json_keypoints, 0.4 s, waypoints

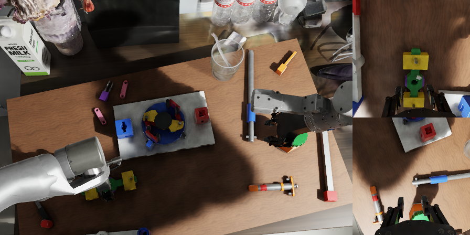R 362 -246 205, 17 37 -91, 93 -36 2, 33. L 345 151 117, -2 1 -100, 100 10 -2, 47. Camera 169 19 1042, 31 -7 -95, -23 -97 0
{"right": {"points": [342.4, -290.5, 314.8, 338.0, -236.7, 204.5, 386.9, -255.8, 205.7]}, "left": {"points": [347.8, 150.0, 236.6, 378.7, 154.1, 116.0, 312.0, 147.5, 117.3]}}

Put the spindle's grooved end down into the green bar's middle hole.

{"right": {"points": [279.7, -218.6, 269.5, 254.5, -203.0, 150.3, 305.3, -214.5, 149.5]}, "left": {"points": [363.0, 158.8, 258.1, 378.7, 174.6, 135.7, 323.7, 138.9, 141.8]}}
